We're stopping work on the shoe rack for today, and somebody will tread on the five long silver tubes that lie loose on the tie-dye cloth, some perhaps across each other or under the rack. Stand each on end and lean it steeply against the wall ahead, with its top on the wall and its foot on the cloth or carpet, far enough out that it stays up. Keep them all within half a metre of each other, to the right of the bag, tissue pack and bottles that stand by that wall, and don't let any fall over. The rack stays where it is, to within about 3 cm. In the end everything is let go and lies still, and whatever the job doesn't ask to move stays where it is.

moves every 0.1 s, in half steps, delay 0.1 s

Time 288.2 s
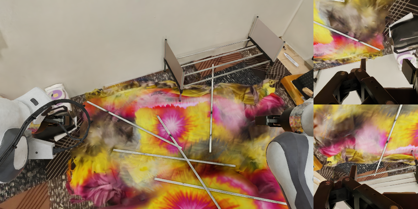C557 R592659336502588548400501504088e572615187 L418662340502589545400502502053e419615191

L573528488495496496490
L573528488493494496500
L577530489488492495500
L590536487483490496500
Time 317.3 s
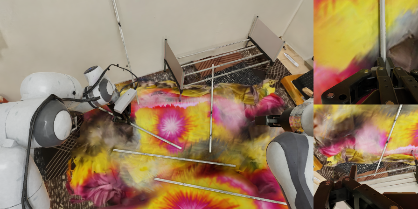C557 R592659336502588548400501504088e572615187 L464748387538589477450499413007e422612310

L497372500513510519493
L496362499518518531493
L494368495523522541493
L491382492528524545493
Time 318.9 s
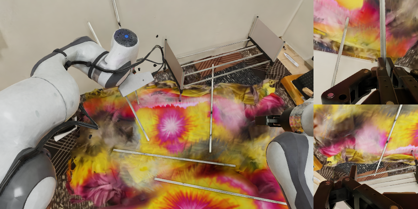C557 R592659336502588548400501504088e572615187 L461684401479593530417499444007e430591275

L484428565547530522493
L485438571546530520493
L482446574545528518493
L490466555534522513493
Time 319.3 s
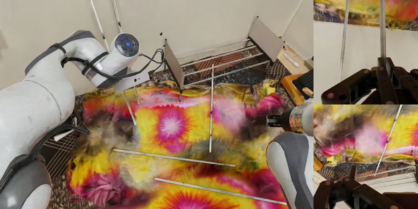C557 R592659336502588548400501504088e572615187 L456671413473579555410500457007e429590271

L489480559526518509493
L489488569523516507493
L487490586523516507493
L495500574517512504493
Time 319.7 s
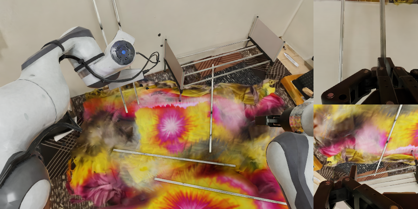C557 R592659336502588548400501504088e572615187 L452667419473571565408499462007e428590272

L501520577512510502493
L506532576508508499493
L510534569507508498493
L513540556505508497493
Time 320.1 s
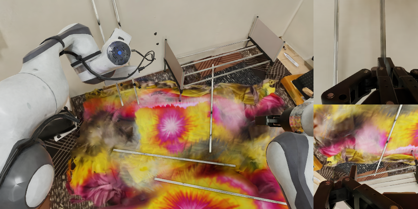C557 R592659336502588548400501504088e572615187 L449668427472567568407499463007e427592278

L515542544504508498493
L518534534504508498493
L521532525504508498493
L522528521505508497493
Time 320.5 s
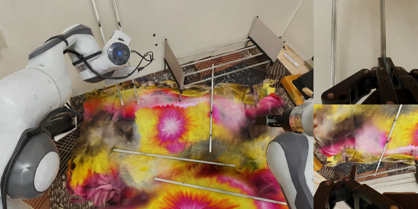C557 R592659336502588548400501504088e572615187 L448673431472568568407499463008e428594283

L520524520505508497493
L520526517505508497493
L520528517504508498493
L521526515504508498493
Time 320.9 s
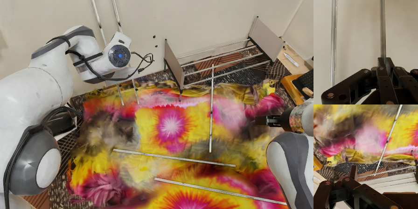C557 R592659336502588548400501504088e572615187 L448676431472567568407499463008e428594285

L521524515504508498493
L522524514504508498493
L522520514504508498493
L522520514504508498493
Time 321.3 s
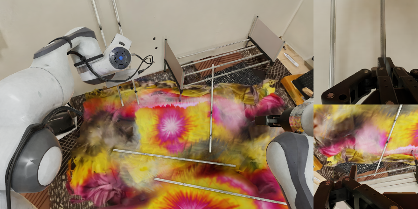C557 R592659336502588548400501504088e572615187 L448678432472567568407499463008e428595285

L522516514504510498493
L522514514504510495493
L522514514504508495493
L522512511503508497493
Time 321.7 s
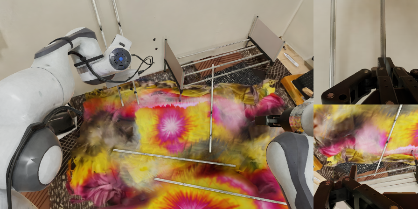C557 R592659336502588548400501504088e572615187 L448679432472567569407499463008e428595286

L522514511503508497493
L522514511503508497493
L522514511503508497493
L522514511503508497493
L522514511503508497493
L518512510504506498493
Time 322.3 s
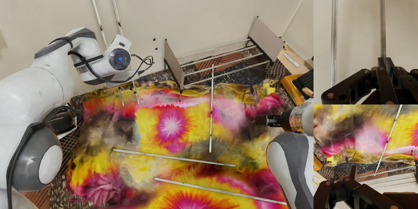C557 R592659336502588548400501504088e572615187 L448679432473567569407500464008e428595286

L512508508
L509508505
L507508504
L507508504
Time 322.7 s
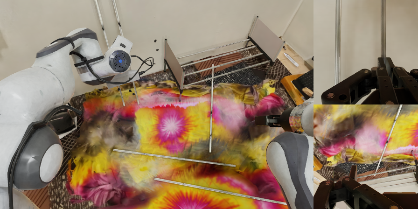C557 R592659336502588548400501504088e572615187 L450679433475566571406500466007e428596287

L506508502
L506508502
L504506501
L504506498
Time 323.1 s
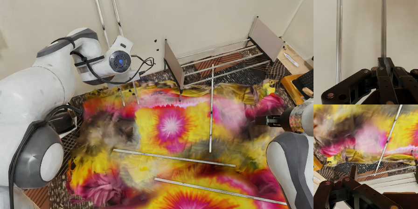C557 R592659336502588548400501504088e572615187 L450679433475566571406501466008e428596287

L504506498
L504506498
L504506498498500499540
L504506498498500499540
L505506497498500499540
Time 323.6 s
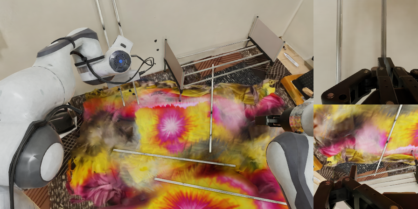C557 R592659336502588548400501504088e572615187 L450680433475566571406501466013e428596288

L503500497497500500532
L503484487499500502519
L505470478500500500508
L515454455
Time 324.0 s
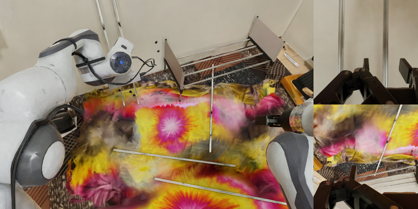C557 R592659336502588548400501504088e572615187 L451682433476567571406501467050e428596288

L521440432
L516444432
L521456410493492499500
L523472396487488500500
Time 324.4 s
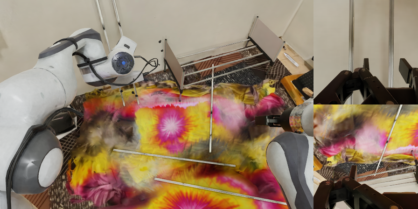C557 R592659336502588548400501504088e572615187 L455677430478566572405503468050e429594284

L529482383483484499500
L519484401485488503500
L520492399480486499500
L521502398474482496500
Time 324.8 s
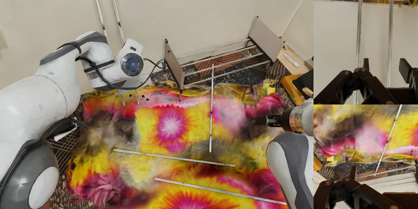C557 R592659336502588548400501504088e572615187 L462676420475569568407504462050e430592278

L520508399473480495500
L528514396470478493500
L534518392468478491500
L529516401470480493500
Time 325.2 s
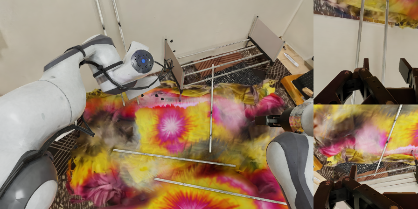C557 R592659336502588548400501504088e572615187 L467679410473578557413505452050e431591274

L530518402469480490488
L533520402469478487488
L531516411472480487488
L537520410472480487500
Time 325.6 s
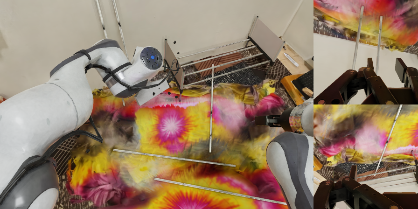C557 R592659336502588548400501504088e572615187 L473684399473586543419503442039e432591273

L541524409472476484500
L538524415472478484500
L543528413473478482500
L545534413473476480500
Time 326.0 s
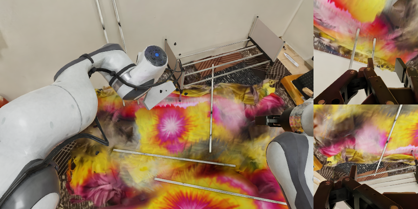C557 R592659336502588548400501504088e572615187 L479689389477593530427503432038e433591273

L543534418474478481500
L545542413473478480500
L546546408471476478500
L543542413473478480500
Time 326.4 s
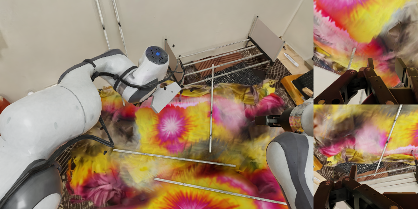C557 R592659336502588548400501504088e572615187 L485695382483597520435504424038e434591274

L544544411474478478500
L548544410475478474500
L544540417478480476500
L546544418481480473500
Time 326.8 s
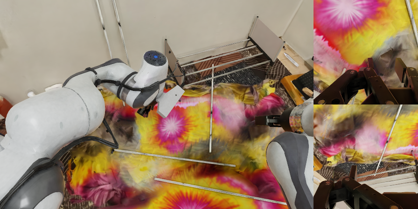C557 R592659336502588548400501504088e572615187 L491702373492599508445502417038e435592275

L548548415482478472500
L545544420484480473500
L546548418484478473500
L547548417483478470500
